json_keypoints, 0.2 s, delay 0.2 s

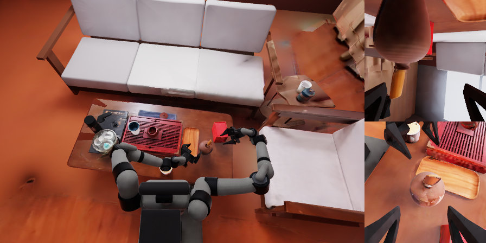R 370 -338 245, -11 78 -62, 97 21 9, 55. L 336 -163 162, 70 -60 -39, 63 77 -5, 89. Camera -110 -49 1374, 47 -2 -88, 0 -100 2
{"right": {"points": [384.0, -431.6, 319.4, 333.7, -346.3, 241.9, 407.1, -330.5, 248.3]}, "left": {"points": [251.9, -90.6, 208.7, 370.3, -120.8, 159.4, 301.3, -204.6, 164.8]}}

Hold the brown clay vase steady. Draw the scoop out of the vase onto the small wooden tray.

{"right": {"points": [394.5, -432.3, 299.3, 342.5, -337.2, 235.7, 416.8, -326.6, 235.0]}, "left": {"points": [245.7, -125.5, 190.9, 364.4, -167.3, 150.9, 286.1, -244.6, 150.7]}}
